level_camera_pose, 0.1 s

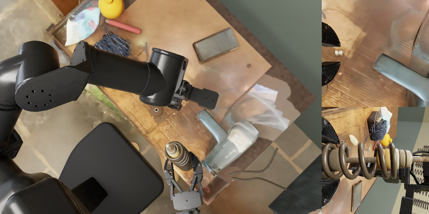R 59 923 -65, -14 28 95, 96 -20 20, 59. L 60 989 120, 17 98 -6, -33 0 -94, 25. Camera 1061, 0 100 10, 100 0 0
R515731234486528595596480520059 L515747280517598494467500406025

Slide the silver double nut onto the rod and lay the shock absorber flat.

R515731234486528595596480520018 L517749279516598493468499405025
